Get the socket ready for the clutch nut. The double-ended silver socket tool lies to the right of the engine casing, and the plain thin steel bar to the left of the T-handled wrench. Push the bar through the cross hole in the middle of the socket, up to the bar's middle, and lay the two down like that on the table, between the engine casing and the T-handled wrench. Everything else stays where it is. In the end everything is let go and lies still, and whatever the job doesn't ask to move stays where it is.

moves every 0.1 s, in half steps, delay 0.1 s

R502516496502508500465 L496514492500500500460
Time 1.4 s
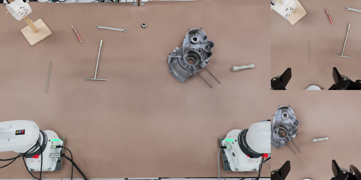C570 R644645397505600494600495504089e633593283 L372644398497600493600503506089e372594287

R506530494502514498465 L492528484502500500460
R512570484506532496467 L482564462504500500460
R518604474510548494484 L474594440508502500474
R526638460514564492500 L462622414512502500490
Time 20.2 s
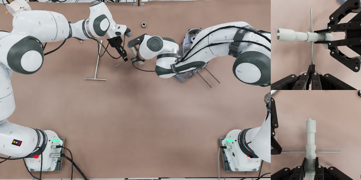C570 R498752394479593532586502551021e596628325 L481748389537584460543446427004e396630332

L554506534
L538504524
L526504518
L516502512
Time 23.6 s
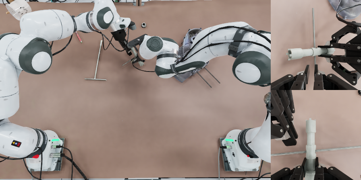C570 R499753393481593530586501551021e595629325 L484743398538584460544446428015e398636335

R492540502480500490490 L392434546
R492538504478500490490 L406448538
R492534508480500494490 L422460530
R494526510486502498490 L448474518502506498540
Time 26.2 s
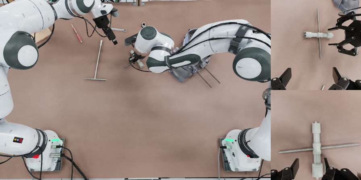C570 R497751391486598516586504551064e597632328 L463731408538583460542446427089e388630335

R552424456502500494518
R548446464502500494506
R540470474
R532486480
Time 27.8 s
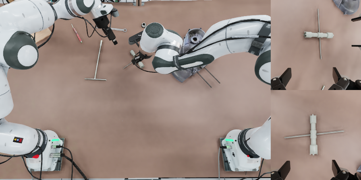C570 R504737384489598517586500551089e603618320 L463731408538584460542446427089e388630335

R494504504
R494504502
R496504500
R496504500
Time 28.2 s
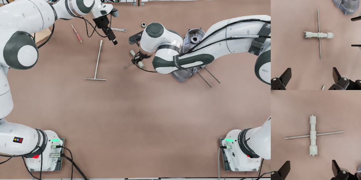C570 R504737384489598517586501551089e603618320 L463731408538584460542446427089e388630335

R496504500
R496504500
R496504500
R496504500
R496502502
hold
R496498502
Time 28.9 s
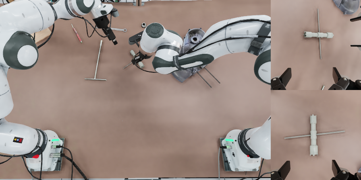C570 R504738384489598517586501551089e603618321 L463731408538584460542446427089e388630335

R496498502
R496498502
R498498504
R498498504
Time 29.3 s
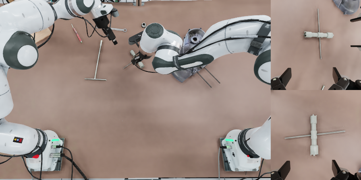C570 R504738384489598517586501551089e603618321 L463731408538584460542446427089e388630335

done
